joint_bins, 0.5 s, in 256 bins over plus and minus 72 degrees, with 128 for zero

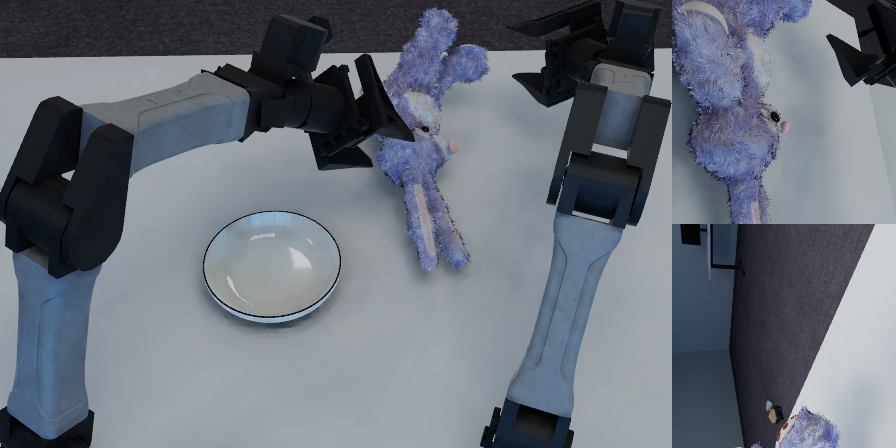R joints -20 134 106 2 -41 67, 609 -320 143, 86 39 -33, -26 -21 -94, 74. L joints -34 112 89 -13 18 -48, 391 -121 156, 46 -69 -56, -14 -67 73, 73. Camera -416 -58 913, 67 0 -74, 0 -100 0

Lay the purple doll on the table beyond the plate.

128 128 128 128 128 128 254 128 128 128 128 128 128 254
